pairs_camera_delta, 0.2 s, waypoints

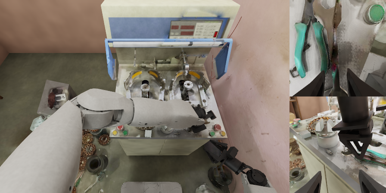R 322 247 717, -69 -50 53, 71 -61 35, 53. L 288 170 816, 28 42 86, 33 80 -50, 31. Base. Head 0 58. Camera 831, 0 -53 -85

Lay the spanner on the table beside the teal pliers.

R: grip=+1 | L: position x=+11 y=-11 z=+1 rotation rx=+1.5 ry=+1.2 rz=-0.6 grip=-31 | base forward=+0 left=+0 turn_left=+0.0
